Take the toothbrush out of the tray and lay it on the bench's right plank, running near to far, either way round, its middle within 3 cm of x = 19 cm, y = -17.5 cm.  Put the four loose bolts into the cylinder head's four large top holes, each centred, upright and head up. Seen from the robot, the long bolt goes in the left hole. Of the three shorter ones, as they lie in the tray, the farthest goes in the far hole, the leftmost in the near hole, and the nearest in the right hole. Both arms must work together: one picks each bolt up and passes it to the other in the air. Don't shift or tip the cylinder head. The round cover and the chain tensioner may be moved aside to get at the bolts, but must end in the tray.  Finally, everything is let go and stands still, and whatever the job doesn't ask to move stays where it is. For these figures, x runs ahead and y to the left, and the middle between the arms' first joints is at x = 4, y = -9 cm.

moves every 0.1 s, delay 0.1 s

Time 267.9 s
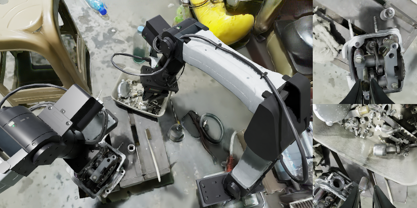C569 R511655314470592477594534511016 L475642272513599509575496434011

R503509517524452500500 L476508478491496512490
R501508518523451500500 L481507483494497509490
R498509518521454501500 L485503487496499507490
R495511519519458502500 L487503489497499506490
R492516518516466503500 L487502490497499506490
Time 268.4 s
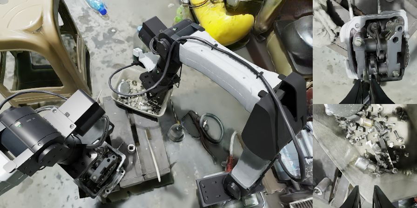C569 R514658318480597486573524564016 L472644269508600504577496436011

R491521515513473503500 L487501491497499506490
R496531505506482500500 L489501492497500505491
R501537497501488497500 L492501494498500504491
R500528497500493498500 L495501497
R497516499501495499500 L498500499
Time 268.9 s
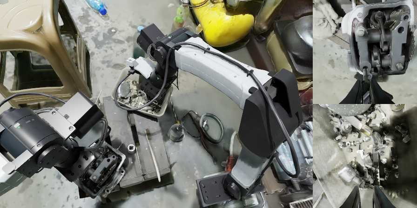C569 R515668318483598488558520579016 L469644267503600502577499437011

R493506503502497501500
R493503503502497501500
R494504502501497501500
R494503502
R495503501
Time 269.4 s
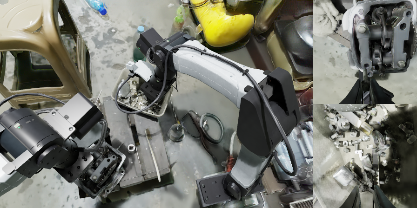C569 R515669319483598489556519581016 L469644267503600502577499437011

R496502501
R497499502
R498498502
R499498502
R499498501
